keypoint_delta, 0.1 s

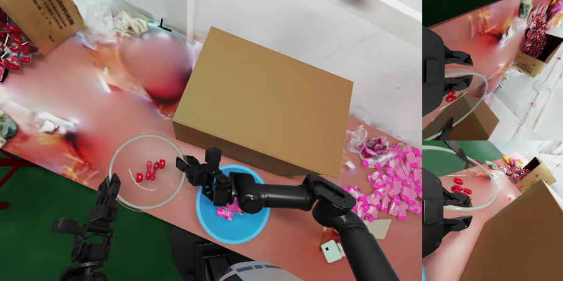R -19 774 85, -53 68 50, 85 45 28, 23. L -279 763 6, -4 42 91, 83 -50 26, 26. Camera 910, 13 97 21, 99 -14 0

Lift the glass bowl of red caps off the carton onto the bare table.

R495512502519511506480490494 L494514500477513493519487506
